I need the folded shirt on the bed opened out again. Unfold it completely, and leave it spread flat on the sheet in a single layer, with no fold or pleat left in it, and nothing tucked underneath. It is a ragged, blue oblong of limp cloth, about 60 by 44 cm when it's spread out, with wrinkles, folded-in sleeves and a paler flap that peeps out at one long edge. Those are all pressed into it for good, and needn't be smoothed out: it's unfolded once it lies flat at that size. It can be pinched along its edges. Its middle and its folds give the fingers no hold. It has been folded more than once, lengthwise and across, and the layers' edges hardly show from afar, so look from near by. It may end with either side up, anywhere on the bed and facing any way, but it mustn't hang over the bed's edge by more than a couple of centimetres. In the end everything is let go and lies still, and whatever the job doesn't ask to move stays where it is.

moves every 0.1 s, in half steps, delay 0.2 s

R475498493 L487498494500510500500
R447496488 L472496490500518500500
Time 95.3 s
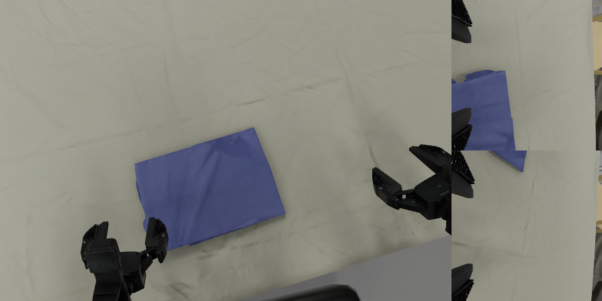C574 R585732311461559571587500549082e606682183 L452732281495559580600497509082e468682148

R425494480498498501500e510492492 L456496486499520504500
R425494480e521490498 L456498486499522504500e412474487
R425494478496496499500 L456498486499524502500e412470488
R421496477496498501495 L457498484499524502500
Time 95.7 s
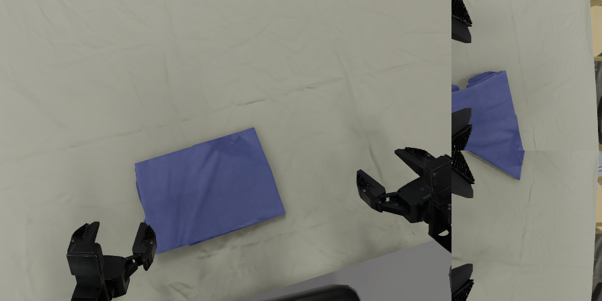C574 R574731309462560571588499548082e605682181 L447731279507559580600497494082e457679147

R420492482498498501495 L457498484499522502500
R420492480e513500512 L456500486499522504500
R451492489e531496515 L471500492499512504500
R454496485 L473500493499512502500
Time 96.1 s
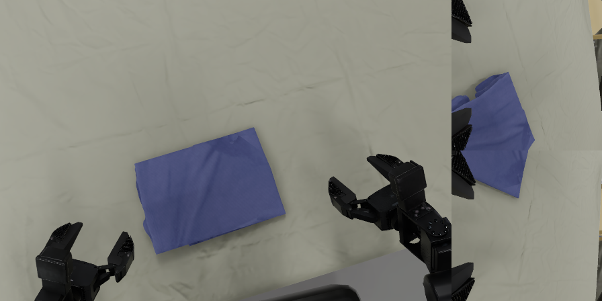C574 R559730305462561569588501548078e605682182 L439730276521559578597498476082e444674146

R440498484497498497500 L472498488500520500500
R421494478 L456498486499522502500
R422490483e492512521 L460500487499524502500
R421494478498498501500e494512523 L459500491499524502500
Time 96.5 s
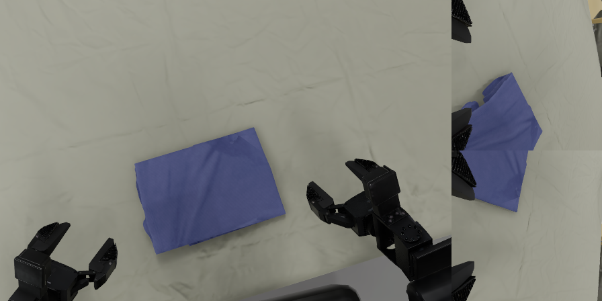C574 R550730302462563568587500549078e606683184 L435730274529559575594498465082e437671147

R425496480 L458498493499522502500
R449494488 L474498497499512502500
R452496487498498501494 L474498495499512502500
R442498484496500499494e485512525 L473498493500520500500
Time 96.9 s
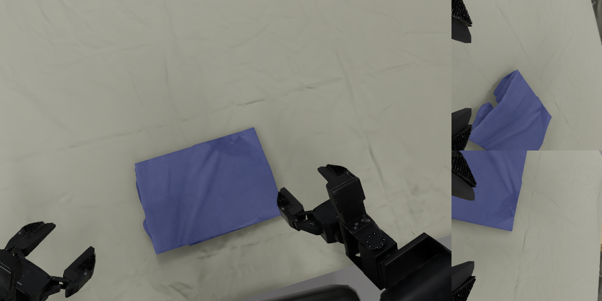C574 R536729299461563567587501549078e602686187 L428730272540560569587498451082e428667150

R421496477498498501494e480514528 L461498491501522502500
R425498480498498499494 L463498492501524502500
R424500475 L463502492499524502500
R423498477496498501500e467512524 L464500496499522502500
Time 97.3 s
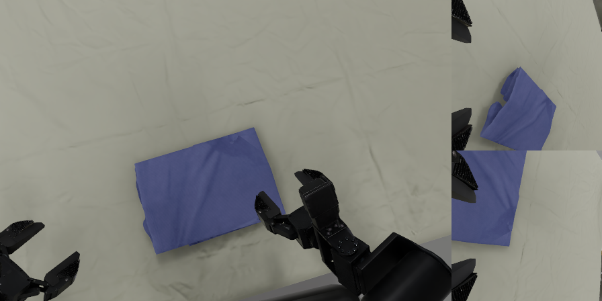C574 R525728296462564566587501549072e598688191 L422729270550560563579499439082e422665154

R452502485e491508526 L477500500499512502500
R455500490 L478500498499514502500
R445502483499498498500 L475502491500522500500
R422500475 L464500496501522502500
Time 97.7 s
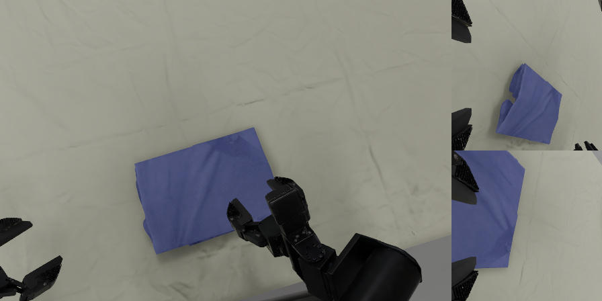C574 R513728292462566565587502549069e592690195 L417729269557561555570499428082e417663161

R454500485e485506523 L477500500499512502500
R455504484496498501494e489506526 L477500500500512500500
R445504487499500498494 L475502493500520500500
R426502476496498499495 L466500497501522502500
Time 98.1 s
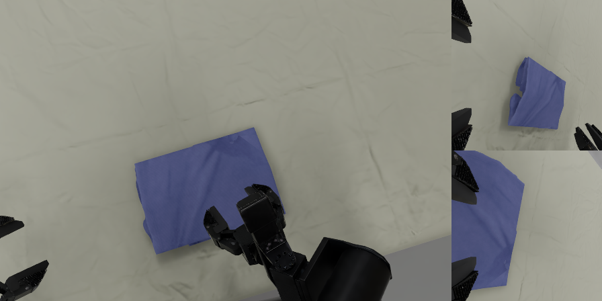C574 R502728288461567563587503550069e585691197 L412729267564561547560500420082e414663169

R453502481 L478498504501514502500
R456504486498498499495 L482498505500510500500
R443508480e491506549 L486500498500512500500
R428508474496496499500 L481500501502512501500
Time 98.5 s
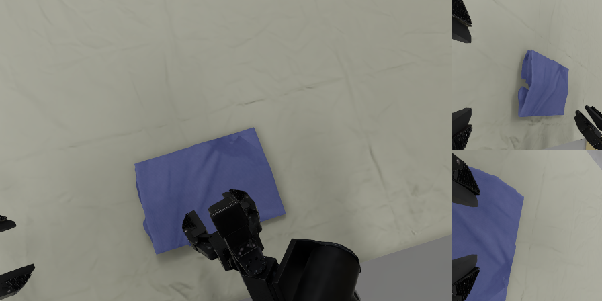C574 R491729285462569562587503550063e579692202 L407730266569561538549500413082e412663179

R460506487 L489500503500508500500
R458508487498498499495 L496500507e491488512
R446514479496500499495e486500558 Le488484499
R433516473 L499502496
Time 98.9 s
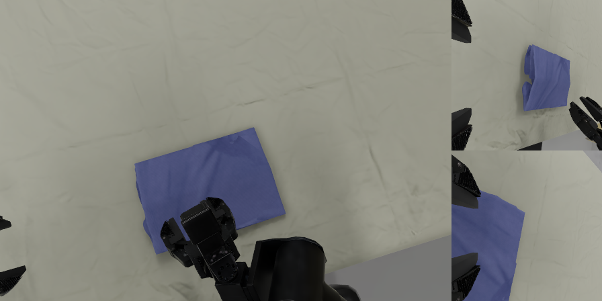C574 R479730281462570560586505550059e576693212 L405729266571561534543500410082e411663186

R440520477499498498500
R448522471494496498500e480490567
R460520479e483488562
R470516488501498496500
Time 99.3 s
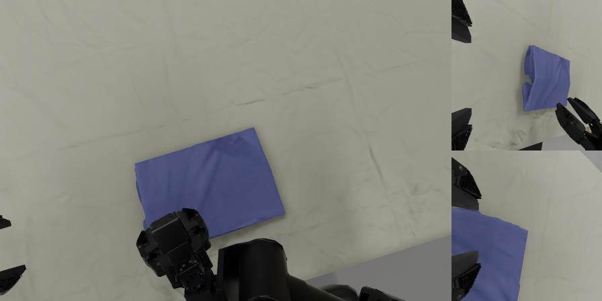C574 R468733276461573557586506551055e573692221 L404729266571562533543500410082e410662186

R475514487499498498500
R484508491 Le490486497
R491508495 Le490486497
R490510491499500498500e493492527
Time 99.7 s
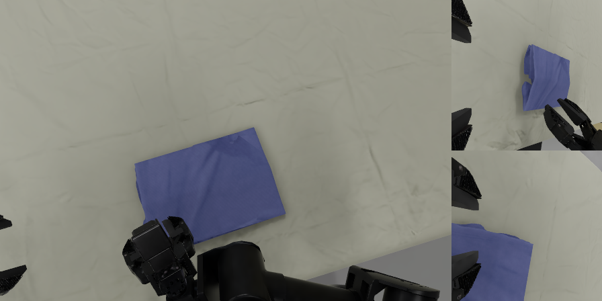C574 R462736273461574555586506551055e570690230 L405730266572561534543500410082e410662186

R490510491e493492527
R493510496500498500500
R494512492
R494512492498500499500
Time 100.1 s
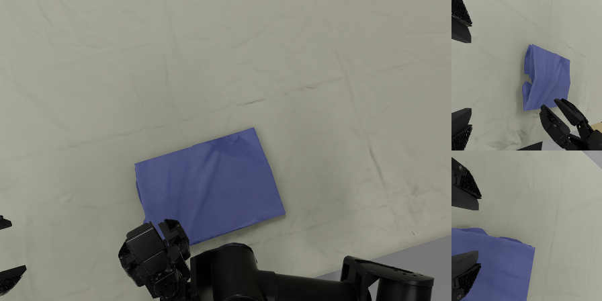C574 R460738271462575554585506551055e568689234 L405730266572562533542500409082e409661186

R491508494e493490525
R496502499e495492519
Le494490498
Le494492498
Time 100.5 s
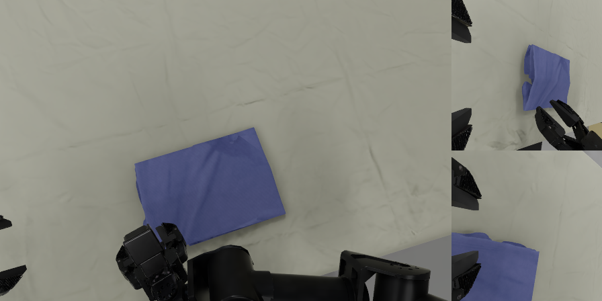C574 R459739270461575554585507551055e568688236 L404730266571562533542500409082e409660186

hold
hold
hold
hold
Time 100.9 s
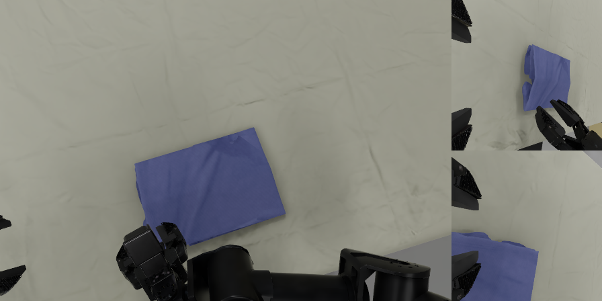C574 R459740270462575554585507551055e568688237 L404730266571562533542500409082e408659186

hold
hold
hold
R500506500
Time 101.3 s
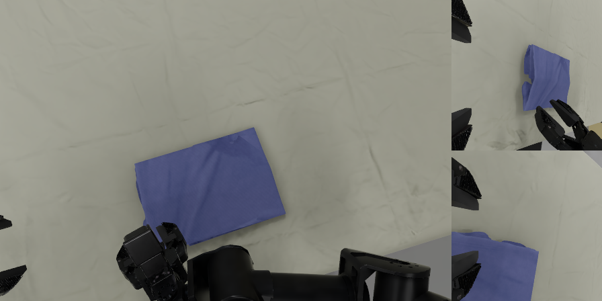C574 R459740270462575554585507551055e568688237 L405730266571562533542500409082e408659186

R499512498
R499514498
R499514496
R499512496e501496513
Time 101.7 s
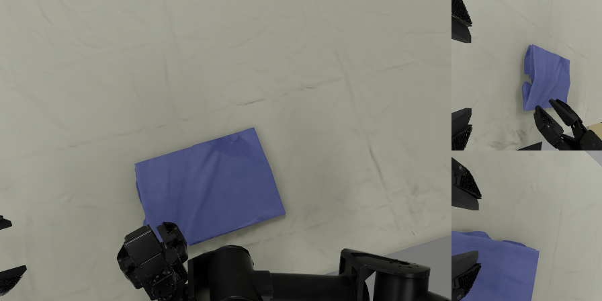C574 R459741270462575554586506551055e568688237 L404730266571562533543500409082e408659186

R499512496500498500500e502494515
R500512500
R501514498
R501512498
